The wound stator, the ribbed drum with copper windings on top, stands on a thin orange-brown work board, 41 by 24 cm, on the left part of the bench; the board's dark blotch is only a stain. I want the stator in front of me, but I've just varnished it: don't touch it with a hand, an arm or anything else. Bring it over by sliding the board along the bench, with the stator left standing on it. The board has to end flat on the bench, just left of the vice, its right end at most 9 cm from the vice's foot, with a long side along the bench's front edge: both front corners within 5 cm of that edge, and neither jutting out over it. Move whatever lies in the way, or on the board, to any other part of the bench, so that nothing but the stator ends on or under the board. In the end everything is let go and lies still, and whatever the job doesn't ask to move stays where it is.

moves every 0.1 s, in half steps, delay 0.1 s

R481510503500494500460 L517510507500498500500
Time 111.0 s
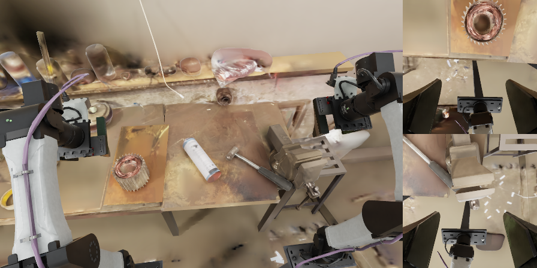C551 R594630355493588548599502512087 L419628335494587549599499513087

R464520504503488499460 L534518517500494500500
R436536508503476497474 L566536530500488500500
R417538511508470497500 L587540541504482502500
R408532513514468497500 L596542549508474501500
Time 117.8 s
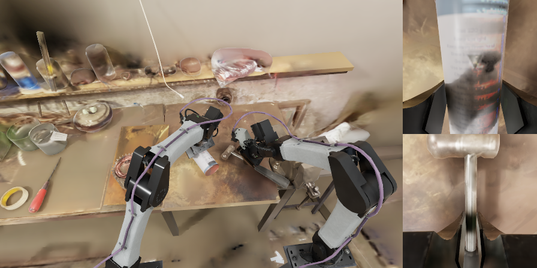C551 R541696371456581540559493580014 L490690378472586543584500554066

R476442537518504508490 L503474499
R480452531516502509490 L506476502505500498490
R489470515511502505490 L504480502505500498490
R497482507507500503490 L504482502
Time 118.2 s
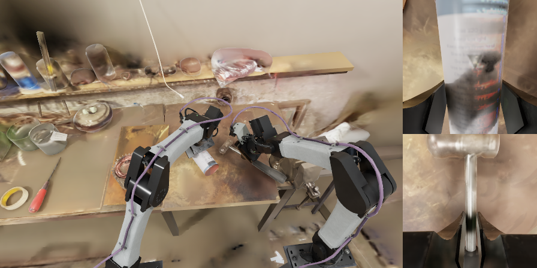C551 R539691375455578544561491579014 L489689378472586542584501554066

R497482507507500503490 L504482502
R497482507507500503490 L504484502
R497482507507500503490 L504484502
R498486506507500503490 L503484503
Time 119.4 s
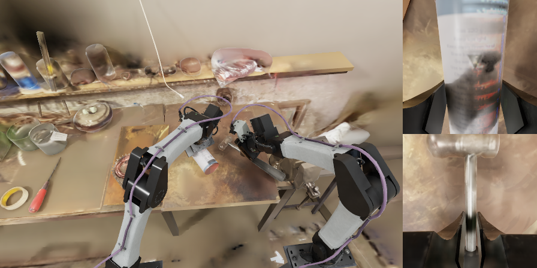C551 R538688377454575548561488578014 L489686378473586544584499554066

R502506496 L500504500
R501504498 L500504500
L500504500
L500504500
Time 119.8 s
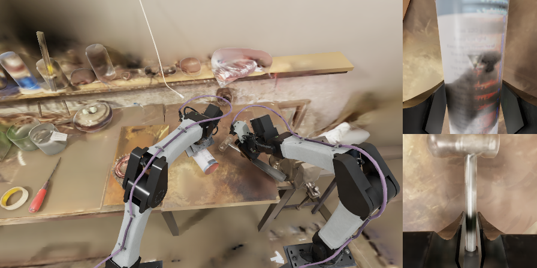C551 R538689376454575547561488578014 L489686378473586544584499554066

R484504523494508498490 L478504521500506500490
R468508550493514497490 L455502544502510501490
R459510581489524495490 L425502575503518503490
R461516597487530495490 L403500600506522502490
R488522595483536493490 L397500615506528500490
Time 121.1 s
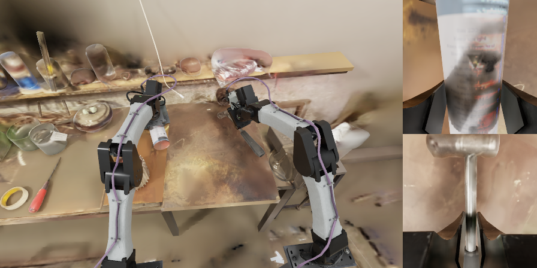C551 R536687416475577559587492548014 L441681408480583553595503532066

R587538571485542494490 L382534543508544497490
R591542562485538494490 L381538535506544496490
R593548552485536494490 L380540527502542494490
R589558535483530493490 L381542515502540494490
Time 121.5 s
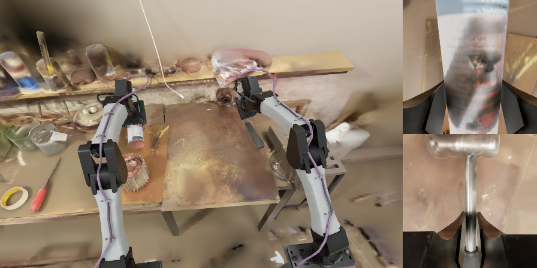C551 R545688430484577562595493532014 L417680410485582556598504521066

R582564526483526493490 L382544496499540493490
R561570510486518492490 L391552465492538492490
R541572500488512493490 L396554454491536490490
R526568494488508493490 L405556438489528489490
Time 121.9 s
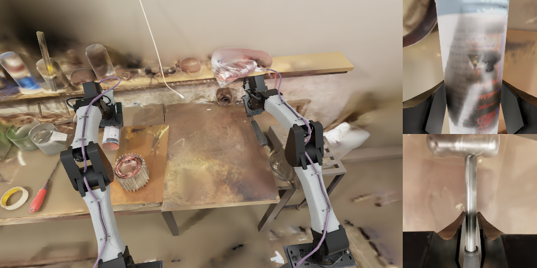C551 R554692436491578562597493522014 L394680407490582557599504511066

R522568494489508495490 L412556426489524489490
R519560497491506496490 L422558413489520489490
R519556497493506495490 L431554397488516488490
R516552498493506495490 L439526392496512490490
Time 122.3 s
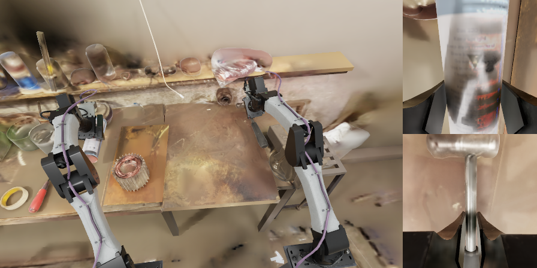C551 R555695435492579561597493522014 L376688392494587549600503507066

R518548499493506495490 L440496396504506495490
R519536501495506496490 L449490415510504498490
R519536501495506496490 L453500441515502500490
R515534500495506496490 L472524475518506499490
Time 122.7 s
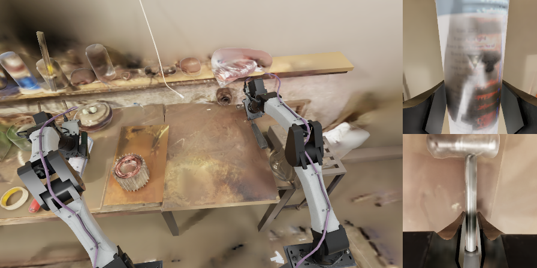C551 R555697435493579560597493521014 L365691372495591541599501511066

R514530497495504496490 L489544495515508495490
R512520498494504498490 L501544513515510495490
R510510498 L503536523517510496490
R510510498 L503528523517510496490
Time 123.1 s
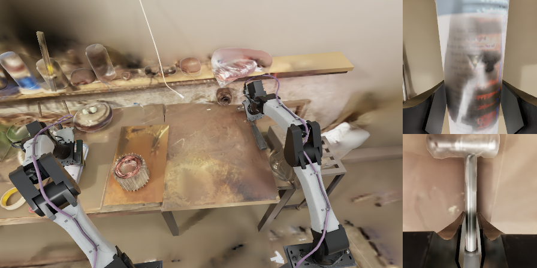C551 R556700435494580560598492520014 L362695367493591542599502512066

R508510497 L507520520515510495490
R507510494 L508518517511508494490
R507510494 L509516515511508494490
R504510491 L510516513509508493490
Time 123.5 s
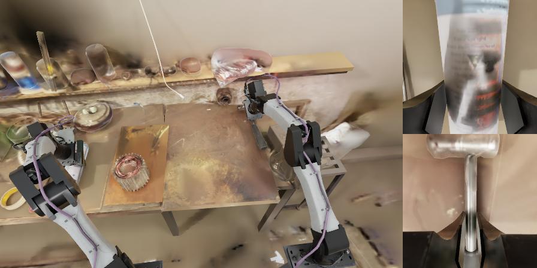C551 R556700436495580560598492519014 L361697368493590544599502512066

R504510491 L510516513509508493490
R502508490 L509514510508508492490
R502508490 L508512506507506494490
R502508490 L506510502504504495490
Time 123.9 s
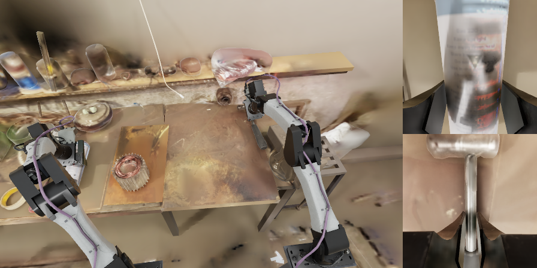C551 R556700436495580560598492519014 L362697369495588547600501509066

R503508488 L502508501
R502508490 L503506499
R502508490 L503506499
R502508490 L503506499
R502508490 L503506499
R502508490 L503506499
R502508490 L501506498
R502508490 L503506499
R502508490 L503504499
R501506492 L503504499
R500506494 L501504498
R500506494 L503504499
R500506494 L501504498
R500506494 L501504498
R500506494 L501504498
R500506494 L501504498
R500506494498498499526 L501504498498500499522
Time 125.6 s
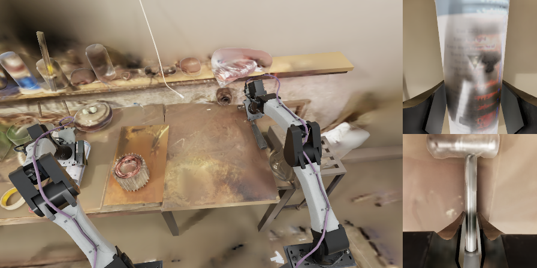C551 R556700436495580560598492519014 L362698370496587549600500508066

R502506494498500499526 L501504498498498499522
R502504496498500499522 L501504498498498499520
R488504497 L501504498
R484504496498494504500 L499504497
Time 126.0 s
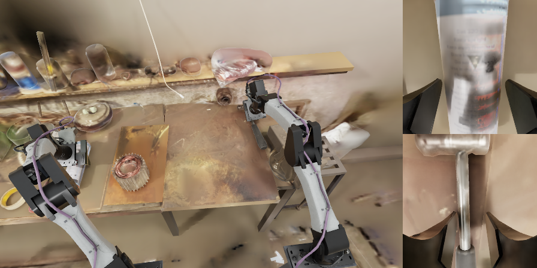C551 R559700436498580560598490517039 L362698370497587549600499508086

R484504497498494504500 L499504497
R484504497500494504500 L499504497
R485468489501494503500 L500472496
R485434483501492503500 L500440494
R473406452507482499468 L499392493
R457380427516470494468 L496354494
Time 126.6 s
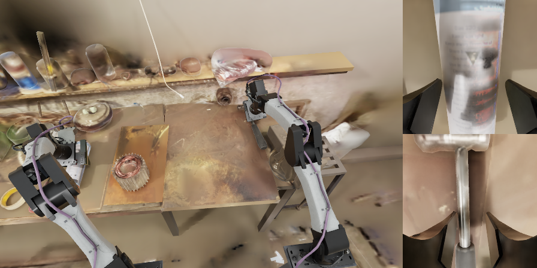C551 R559700434498582557598490518033 L362695369498588548600498508086

R431374412531452489481 L522358509503496499460
R406370424550436489494 L550380521501492492460
R384368445566426493494 L590434544501488481469
R381370452572422494494 L618472569502484475492
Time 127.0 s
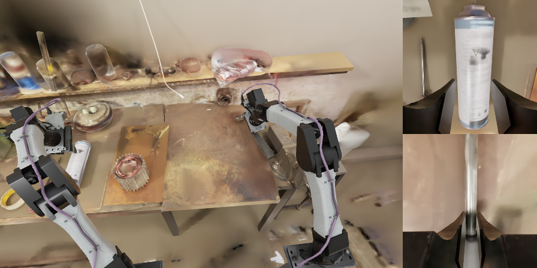C551 R555698409495586550591484538014 L362676373496586551599499510046

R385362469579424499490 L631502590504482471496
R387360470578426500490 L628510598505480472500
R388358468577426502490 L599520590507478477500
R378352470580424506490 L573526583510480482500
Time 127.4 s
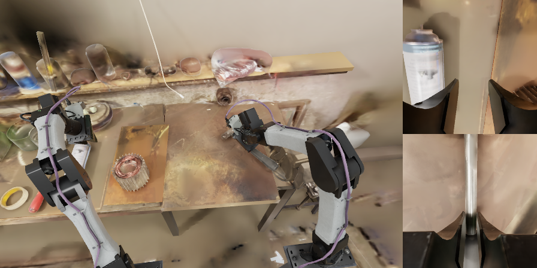C551 R544696390482582555569471566014 L383677385505586550598486515040

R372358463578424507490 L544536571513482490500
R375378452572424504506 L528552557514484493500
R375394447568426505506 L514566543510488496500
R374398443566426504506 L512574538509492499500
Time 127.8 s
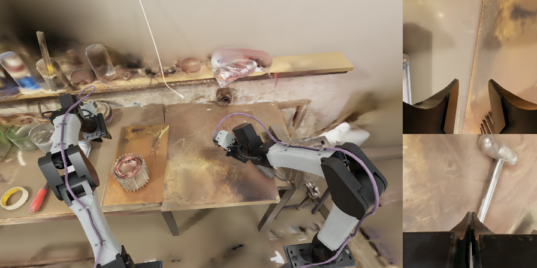C551 R531689376465572560539453579001 L391685392508585552595478522040

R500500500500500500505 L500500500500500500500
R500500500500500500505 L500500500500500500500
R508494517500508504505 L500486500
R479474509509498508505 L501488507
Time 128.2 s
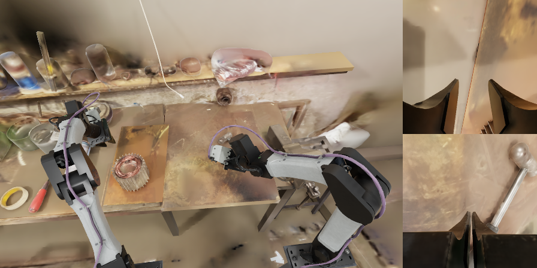C551 R529693369463575555525450583003 L392691392509586550594477524040

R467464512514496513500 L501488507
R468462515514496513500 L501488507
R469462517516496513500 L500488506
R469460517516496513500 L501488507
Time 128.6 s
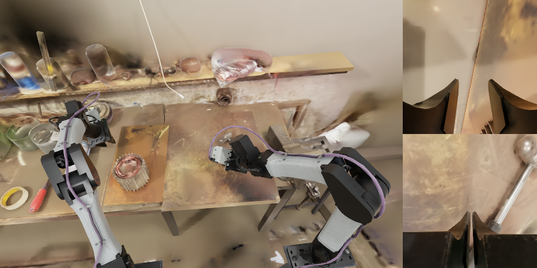C551 R530694368464576554524451584004 L392691392509586550594477524040

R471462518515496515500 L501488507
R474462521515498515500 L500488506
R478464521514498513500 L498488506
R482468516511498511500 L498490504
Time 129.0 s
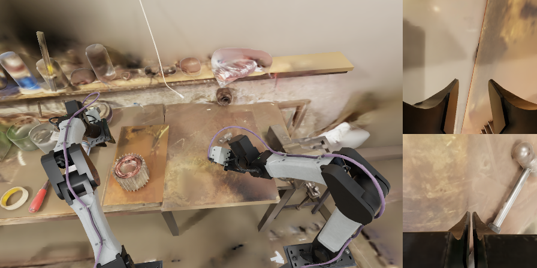C551 R528693369462574555524450583004 L392691392508586550594477524040

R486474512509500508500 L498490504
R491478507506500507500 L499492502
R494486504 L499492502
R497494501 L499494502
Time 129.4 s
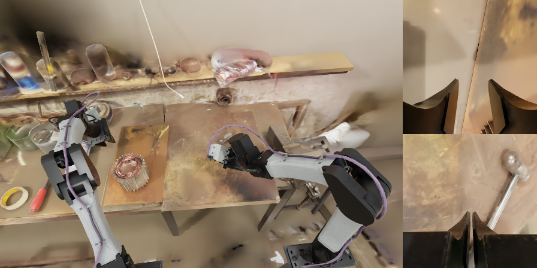C551 R526690370460570558526448581004 L392691393508586551594477524040

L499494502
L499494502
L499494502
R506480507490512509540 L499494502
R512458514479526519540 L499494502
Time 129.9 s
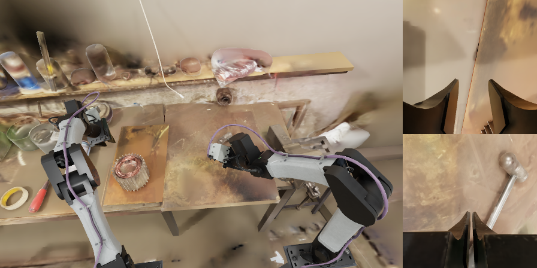C551 R526690371459570559526447581011 L392691393508586551594477524040

R521440528470540529528 L499494502
R530432537464546535500 L499494502
R543460542459550535500 L499494502
R546492539453548534500 L499494502
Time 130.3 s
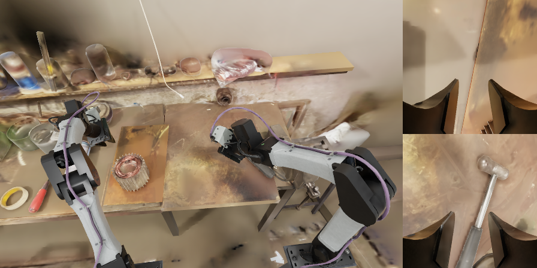C551 R527678378459568561547458578046 L392691393508586551594477524040

R550526547449546533500 L500496500
R549554560445544533500 L500496500
R535566536454530522500
R519562506462516512500
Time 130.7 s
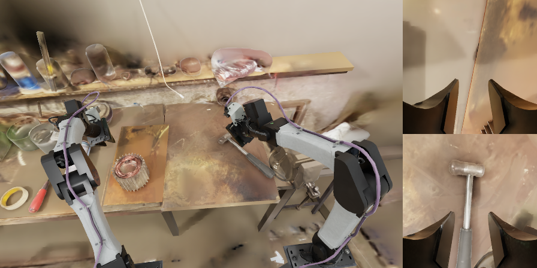C551 R534674390461569561571479568046 L392690393508586551594477524040

R503544482474506506500
R494532482481500505500
R497530488484500502500
R498530488485500500500
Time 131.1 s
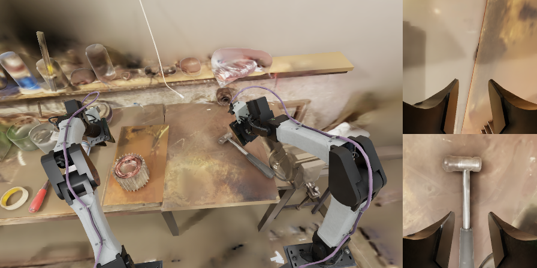C551 R536677390461572558575488565046 L392690393508586551594477524040

R499528491487500499500
R502522494489500500500
R503512497
hold
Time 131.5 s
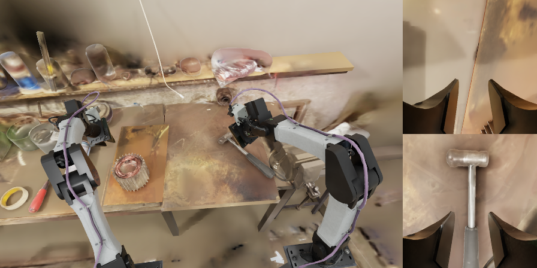C551 R536681389461575553574492566046 L392690393508586551594477524040

hold
R501498503
hold
L498504499
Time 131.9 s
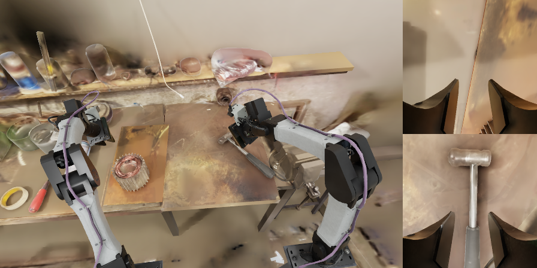C551 R535681388461576552574493567046 L392690393508586551594477524040

L500504500
L501504498
L501504498
L501504498
L501504498
L501504498
L501504498
L501504498
L501504498
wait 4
R511524500498502495500
R518550499493502491500
R522570499492502488500
R522580499490502487500
R516576498496502490500
R510570502499500493500
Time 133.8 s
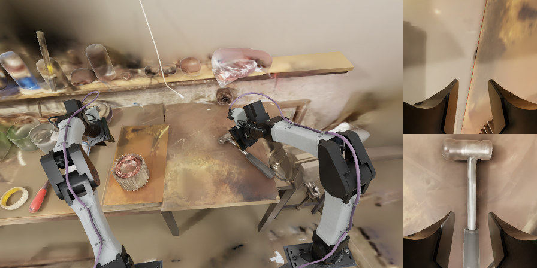C551 R537688389463579549575494566046 L392690393508586551594477524040

R507566503500500494500
R503564508502500494500
R505550504502500494495
R508536501502500494495
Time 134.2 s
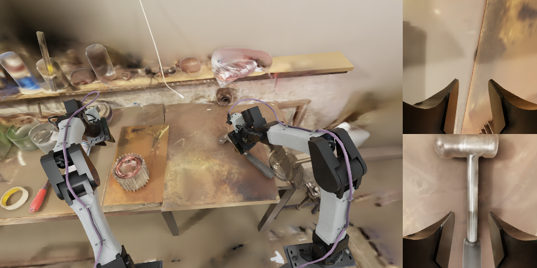C551 R537696390464580548575494566046 L392690393508586551594477524040

R510522498504500495491
R510520496502500494494
R511522494502500494491
R511520494500500494494
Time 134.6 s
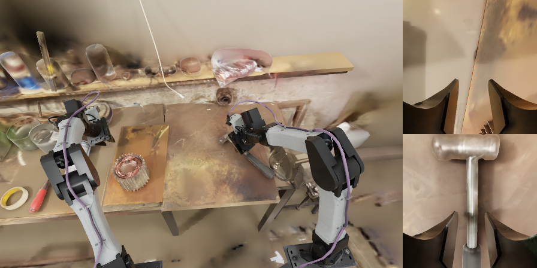C551 R536698390464580548575494566036 L392690393508586551594477524040

R509518493500500494466
R505510498502500496469
R503506499502500496485
R502508496501500498487
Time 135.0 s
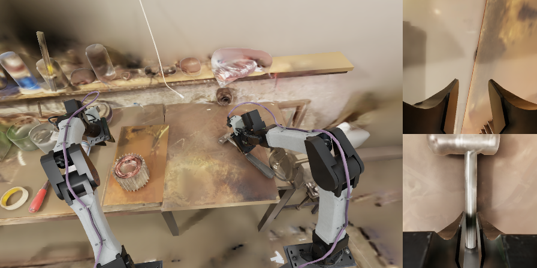C551 R537699390465580549575493566014 L392690393508586551594477524040

R502508496499500497487
R502506496499500497487
R488468523506504500490
R472428551511510505490
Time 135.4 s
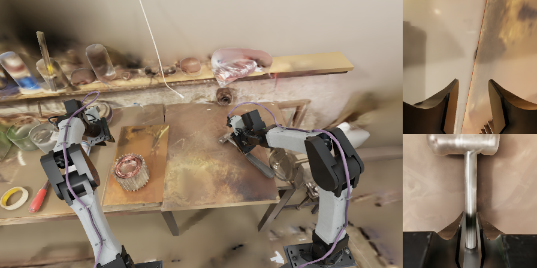C551 R537699390465580549575492566014 L392690393508586551594477524040

R472408588515520506490
R474390619518528510490
R488394636519534512490
R504406640518538514490
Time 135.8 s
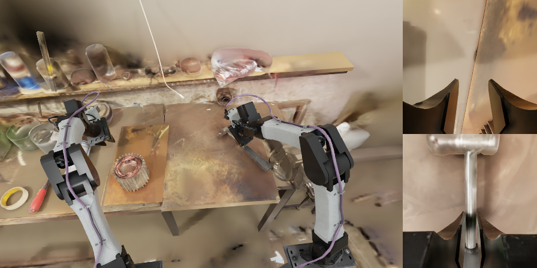C551 R535695400471580552579490560014 L392690393508586551594477524040

R534426636514544513490
R557440628509548510490
R569446618509548510490
R570442612511546509490
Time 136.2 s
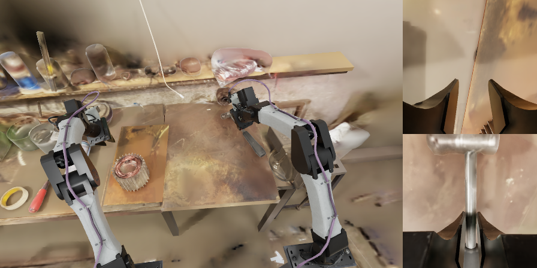C551 R541693420480578559589489544014 L392690393508586551594477524040

R566442595513540510490
R560440584513534510490
R546446565513526510490
R535454556514520508490
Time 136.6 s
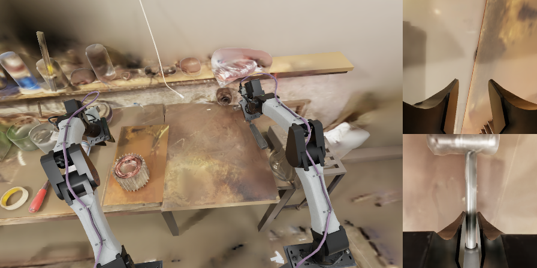C551 R553695433492579561596489527014 L392690393508586551594477524040

R520462541514514508490
R505466535516510509490
R497470523512508507490
R494476515508506506490
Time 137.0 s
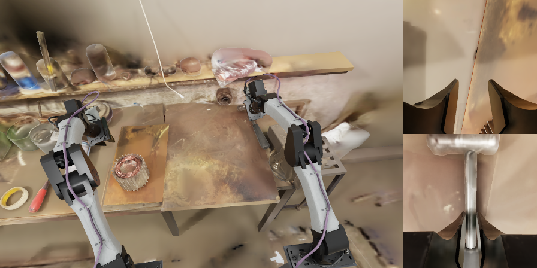C551 R557699435495580559597489522014 L392690393508586551594477524040

R497490507504506506490
R498506499498506504490
R498504499498506504490
R498504499498506504490
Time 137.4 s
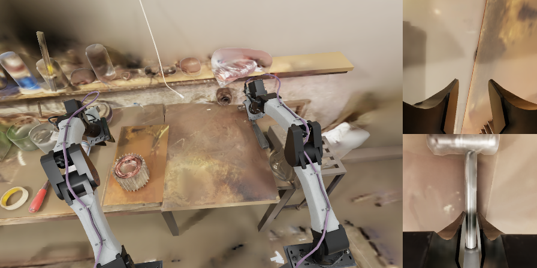C551 R557699435495580559597490521014 L392690393508586551594477524040

R498504499498504504490
R498502499
R498502499
R498504499
R498502499499504502535
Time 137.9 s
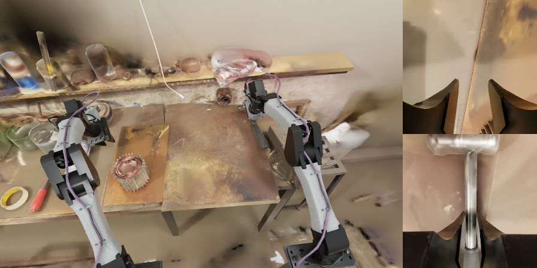C551 R557699435495580559597490521014 L392690393508586551594477524040

R500502500499502502535
R500500500499502502529
hold
hold
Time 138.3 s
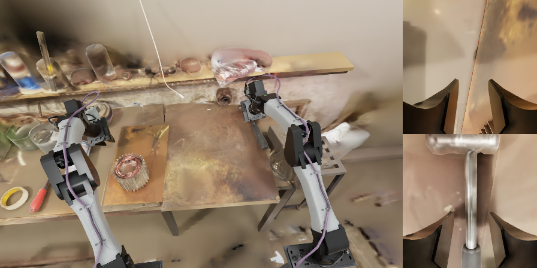C551 R557700435496581559598491520048 L392690393508586551594477524040

hold
hold
R500464496
R500430489
R498390475503494497500
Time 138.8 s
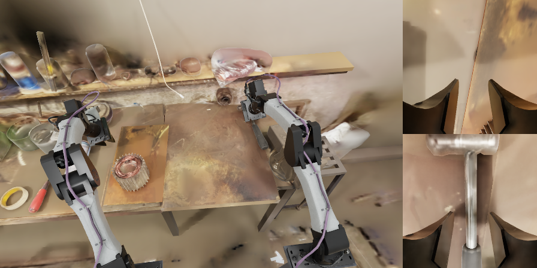C551 R557698436495580559598491519048 L392690393508586551594477524040

R496366459504488495500
R473376419509472489500
R453372391521460485500
R427384376534444482500
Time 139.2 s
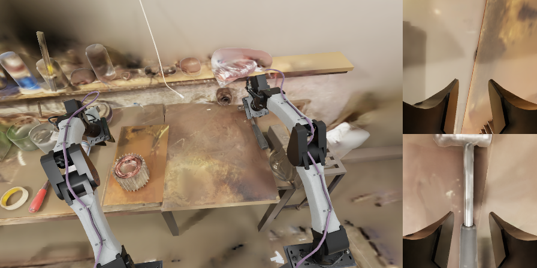C551 R558690428496583556597489523048 L392690393508586551594477524040

R400390397550434484500
R398406413556430485500
R409420418555430484500
R416424421555430484500
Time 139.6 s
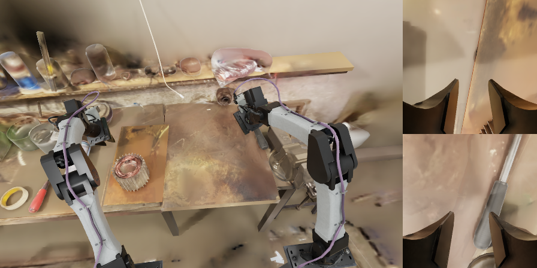C551 R546683405485577561584477549048 L392690393508586551594477524040

R414422420555430484500
R409422418556428487460
R403426416556428487460
R402436413553428488474
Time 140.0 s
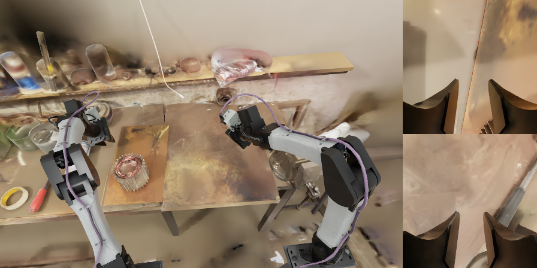C551 R535681389470569566560460569020 L392690393508586551594477524040

R400442412551428487500
R400448412551428487500
R402450413549428488500
R402452413549428488500
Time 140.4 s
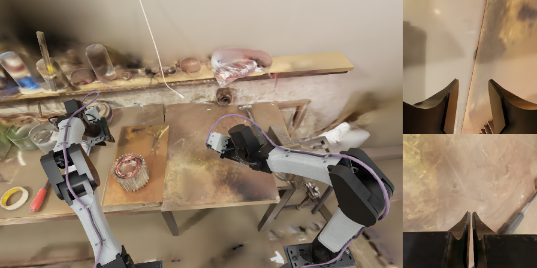C551 R521681374455562564529443577003 L392690393508586551594477524040

R401452410548428490500
R397456409547426492500
R396458406545426491500
R393464409545426491500
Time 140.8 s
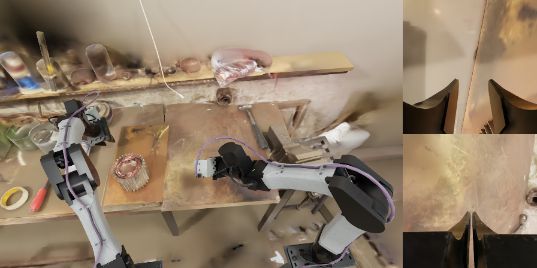C551 R508681361441559555497430571003 L392690393508586551594477524040

R390472410543424490500
R389492414541424489500
R388508416539424484500
R381510417539424486500 L502508505
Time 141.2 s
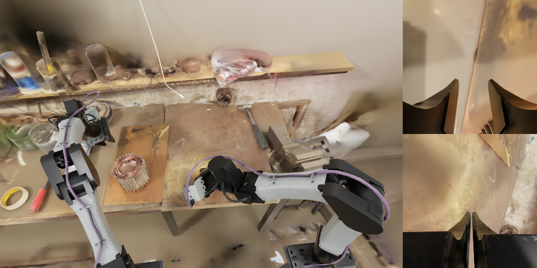C551 R493682349430557543468421553003 L392690393508586551594477524040

R369494419540422488500 L504516510502500501500
R361488424536430496500 L505524515504498502500
R362494426534436497500 L508530517
R376508439527446498500 L511532520504498502500
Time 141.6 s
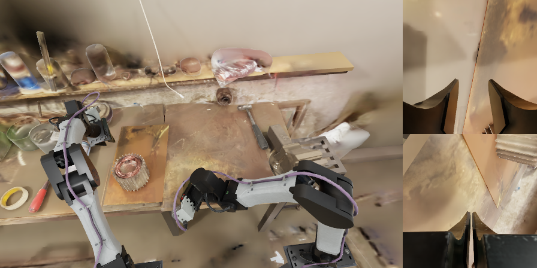C551 R475689339425560528446420528003 L392691393508585552594477524040

R391516450520454498500 L511530524506498502500
R403520468515466500500 L510536522506498502500
R408522476512472503500 L510536522504496502500
R435512475507478503500 L506526518
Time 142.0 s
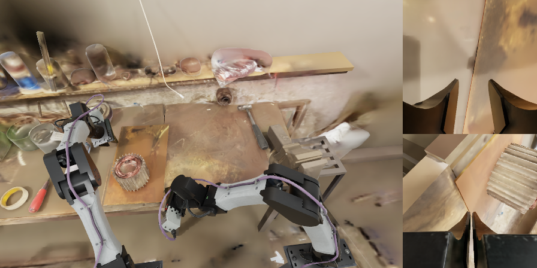C551 R459695336423561521440421511003 L393695395507584554595478522040

R462498471504482502500 L503518514
R480482470503484503500 L502520510
R480474470502484505500 L502522505
R482476471502486505500 L504522502
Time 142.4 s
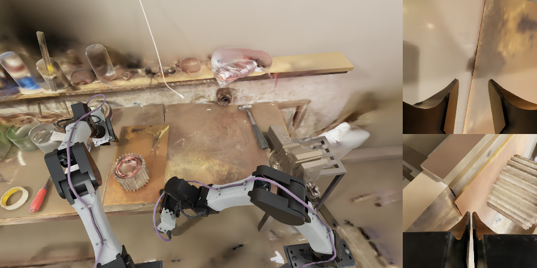C551 R455699336423561520439421508003 L393695397506582556595478522040

R484478471502486505500 L504522502
R485478474500488504500 L504522500
R489478485500492504500 L503522499
R493478495500496504500 L502518496
